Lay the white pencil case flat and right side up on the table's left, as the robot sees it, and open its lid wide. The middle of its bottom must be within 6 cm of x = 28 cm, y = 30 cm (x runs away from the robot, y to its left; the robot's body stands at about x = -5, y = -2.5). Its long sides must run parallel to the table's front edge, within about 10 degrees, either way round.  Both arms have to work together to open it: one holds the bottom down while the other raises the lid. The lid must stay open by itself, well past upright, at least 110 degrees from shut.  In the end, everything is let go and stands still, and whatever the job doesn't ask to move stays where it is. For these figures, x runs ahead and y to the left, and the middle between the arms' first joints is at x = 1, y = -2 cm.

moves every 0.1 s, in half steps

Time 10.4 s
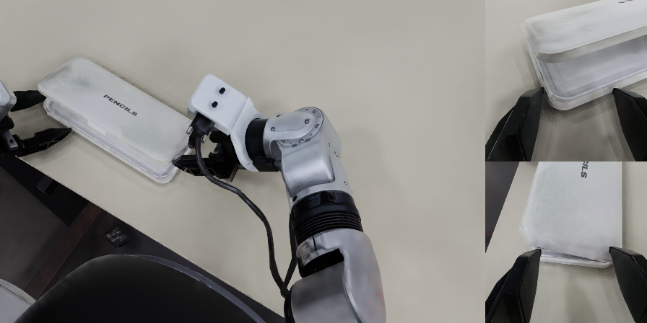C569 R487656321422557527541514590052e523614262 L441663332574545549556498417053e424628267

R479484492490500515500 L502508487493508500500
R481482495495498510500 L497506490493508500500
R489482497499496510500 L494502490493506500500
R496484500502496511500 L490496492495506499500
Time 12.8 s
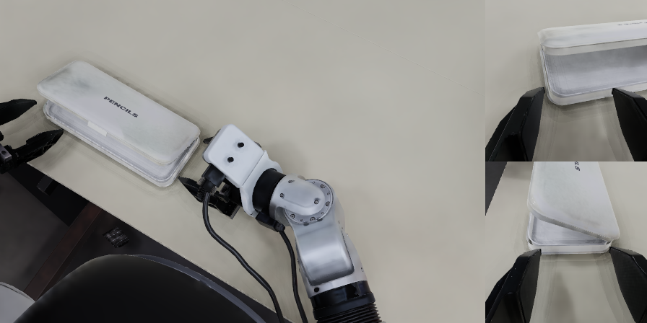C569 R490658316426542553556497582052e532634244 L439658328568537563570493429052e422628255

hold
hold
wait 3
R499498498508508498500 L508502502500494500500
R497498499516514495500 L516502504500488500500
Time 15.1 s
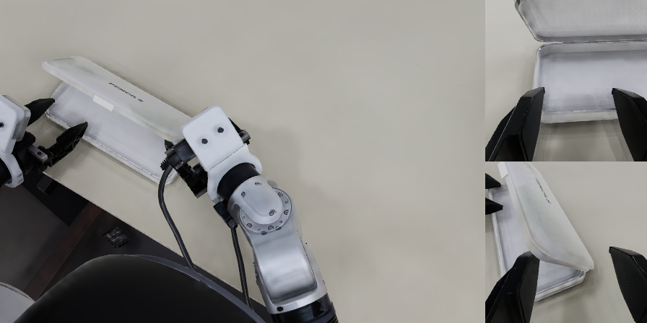C569 R490650322449536578582493557052e524637242 L445660330556532576581496441052e426633250

R526482538494506509500 L501522490491500501500
R527492540494506506500 L501520490491500501500
R528498542498506504500 L501520490491500501500
R526498543498506504500 L501522490491500501500
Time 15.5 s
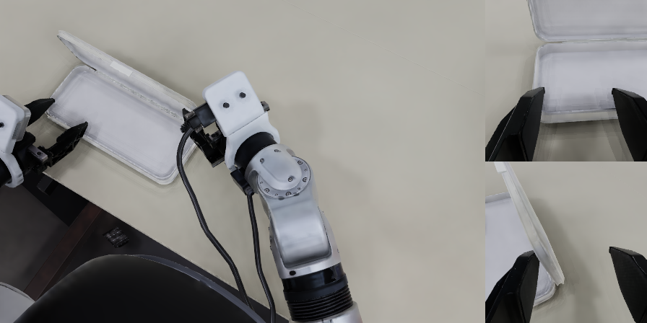C569 R496646331452537580585496553052e525632249 L445661330557532576581497441052e426633250

R527508540498506504500 L501520490491500501500
R524516539498506504500 L501520490491500501500
R521526534499506503500 L501520490491500501500
R519532531 L501522490491500501500
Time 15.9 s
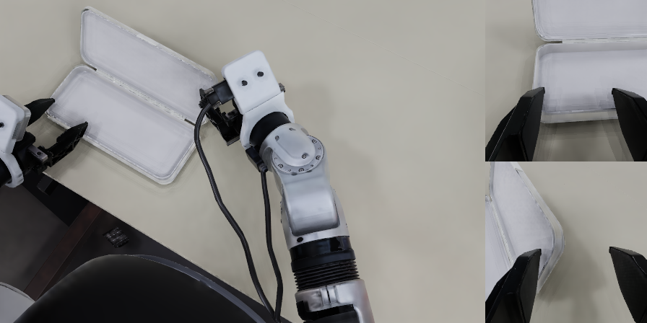C569 R501649338455537581587496549052e525627254 L445661330557532576581497441052e426633250

R515536521498504501500 L501520490491500501500
R514536512498506501500 L501520490491500501500
R513516487 L501520490491500501500
R514492468 L501520490491500501500
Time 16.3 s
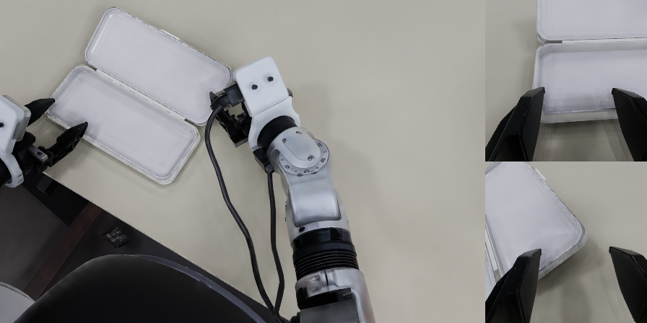C569 R504654339457538582588498547052e524625256 L445661330557532576581497441052e426633250

R511466449503500501500 L501520490491500501500
R512456439502500496500 L501522490491500501500
R502464457 L501520490491500501500
R503470458 L500512488491500501500
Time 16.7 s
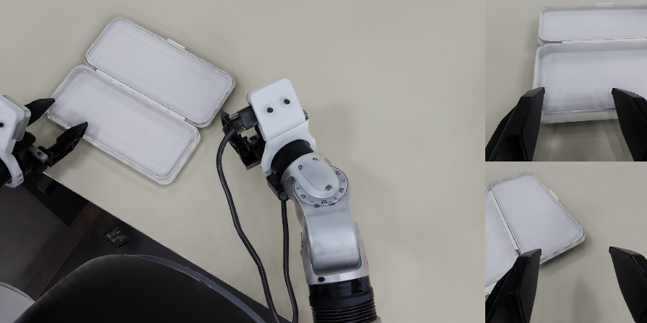C569 R507649329458537583589499546052e529634245 L445661330557532576581497441052e426633250

R509480450501502497500 L498502485491500501500
R517480436 L494486483491500501500
R515474432502502499500 L490470483493498500500
R513476436 L486460485497502499500
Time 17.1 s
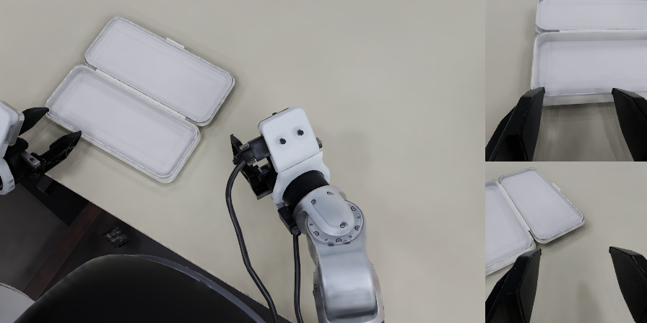C569 R511646319460537584590497544052e531638237 L443660327556538574581494442052e424631247

R510482443500502500500 L489452490502506499500
R508486451 L490458492504508500500
R503492470 L497472495503506498500
R506496475 L495474496502508499500
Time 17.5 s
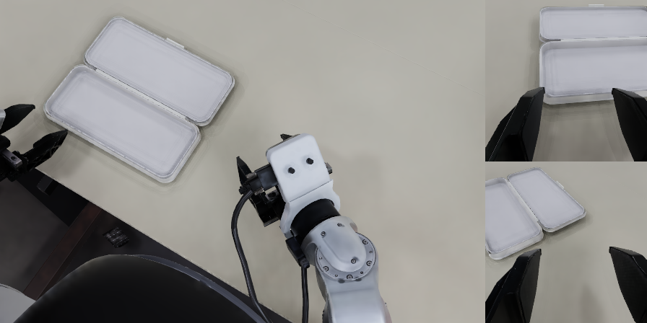C569 R513643311461537584590497543052e533640232 L441654325558538572579494439052e422627246

R507500477498502501500 L494474494501510502500
R508502474 L491474494501508502500
R505500478 L491478494502506499500
R505502481498502501500 L492478495502506499500
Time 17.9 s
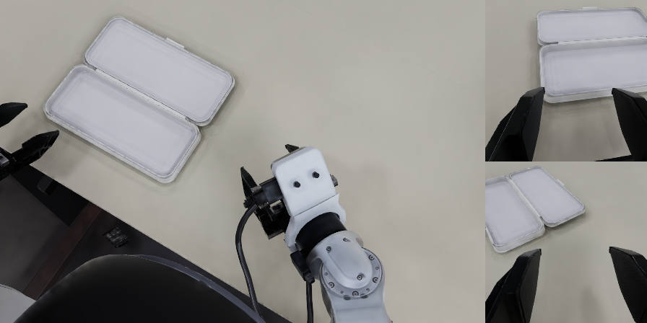C569 R514642308462536585591497542052e533641229 L440651324561539569576493436052e420625246

R505502481 L492480495503506501500
R505504481 L492480495503506501500
R506504482 L493482497502506499500
R503504489 L496484500
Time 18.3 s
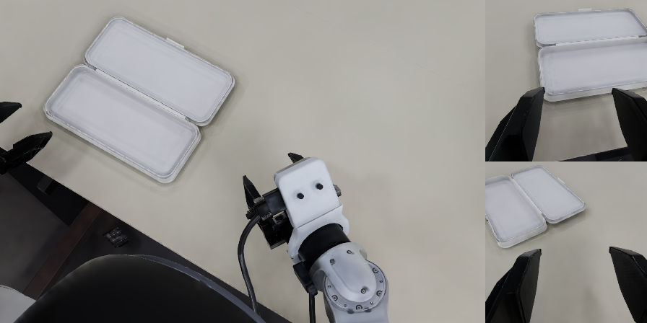C569 R515642305462536585591497542052e534642227 L439649322564540566574493433052e419624246

R502504492 L497490502
R501506495 L498492501
R502506496 L498492501
R501508497 L499492503
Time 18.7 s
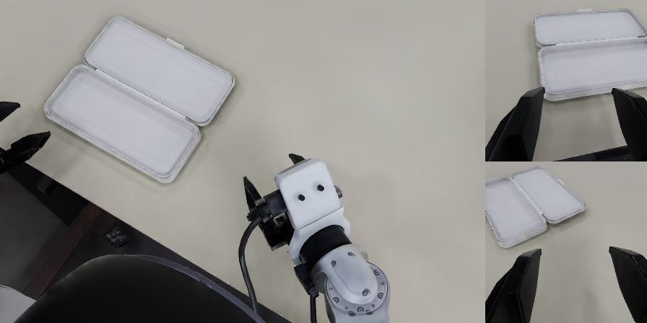C569 R515641305462536585591497542052e534642227 L438649322564540566574493433052e419623246

R501508497 L499492503
R501508497 L499494503
R501504497 L501496502
L500498500
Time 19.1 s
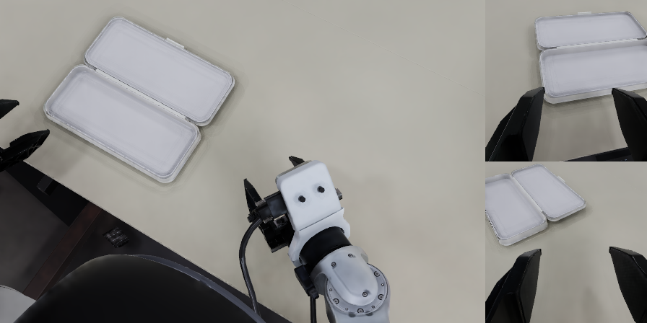C569 R515642304462537585591497542052e534642226 L438648323564539566574494433052e418623246

hold
hold
hold
hold
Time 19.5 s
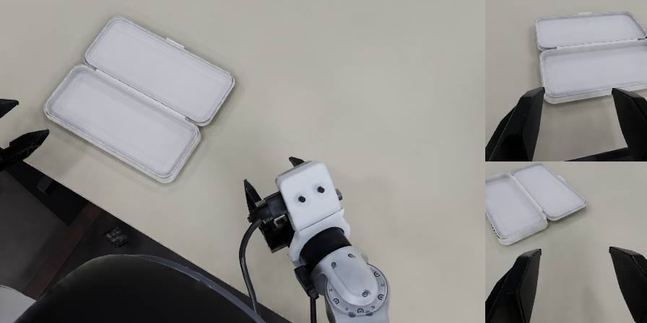C569 R515642304462537585591498542052e533642226 L438648323564539566574494433052e418623246

hold
hold
hold
hold
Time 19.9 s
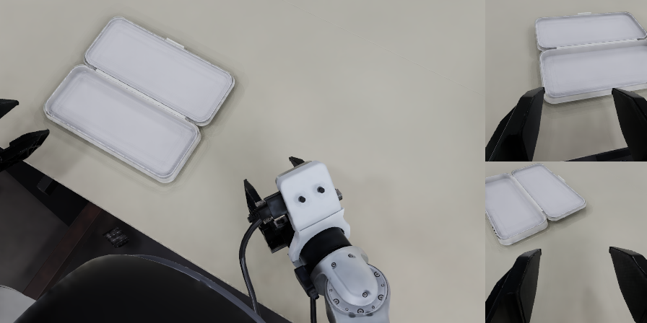C569 R515642304462537585591498542052e533642226 L438648323564539566574494433052e418623246

hold
hold
hold
hold
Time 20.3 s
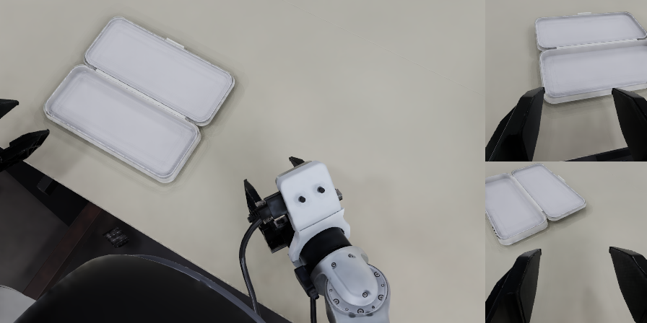C569 R515642304462537585591498542052e533642226 L438648323564539566574494433052e418623246

done
